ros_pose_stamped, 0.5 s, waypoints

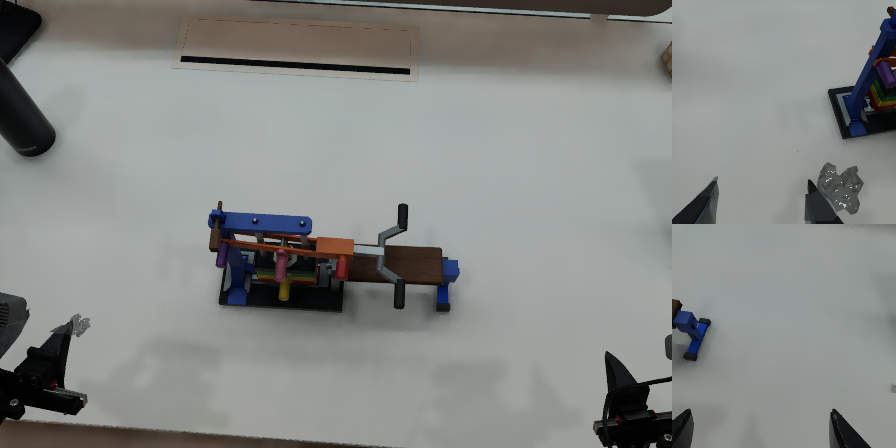R 284 -288 208, 81 14 -57, 17 -99 0, 67. L 286 285 209, 80 -15 -58, -18 -98 0, 43. Camera 149 0 765, 42 2 -91, 5 -100 0
right_pose: {position: {x: 0.2842, y: -0.2879, z: 0.2078}, orientation: {x: -0.884, y: -0.074, z: -0.460, w: 0.039}}
right_gripper: {position: 0.0667}
left_pose: {position: {x: 0.2859, y: 0.2849, z: 0.2091}, orientation: {x: 0.885, y: -0.078, z: 0.457, w: 0.042}}
left_gripper: {position: 0.0433}

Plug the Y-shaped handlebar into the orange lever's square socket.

right_pose: {position: {x: 0.2840, y: -0.2878, z: 0.2081}, orientation: {x: -0.884, y: -0.075, z: -0.460, w: 0.038}}
right_gripper: {position: 0.0894}
left_pose: {position: {x: 0.2860, y: 0.2862, z: 0.2090}, orientation: {x: 0.885, y: -0.080, z: 0.457, w: 0.039}}
left_gripper: {position: 0.0892}
